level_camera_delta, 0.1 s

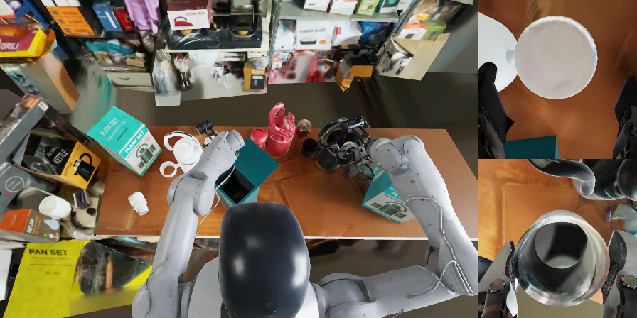R 390 888 429, -19 88 44, 92 0 39, 72. L -129 1121 584, -32 84 44, 80 -1 60, 91. Camera 1272, -1 91 41, 100 1 0

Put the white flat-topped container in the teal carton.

R500500500500500500459 L493514504501499502501
